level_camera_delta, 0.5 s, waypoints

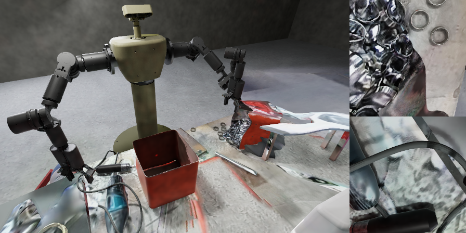R -400 676 499, 6 100 1, -98 5 17, 78. L 353 617 991, 0 100 6, -50 -6 86, 78. Camera 821, 0 56 83, 100 0 0

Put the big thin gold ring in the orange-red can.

R444549412504590502500
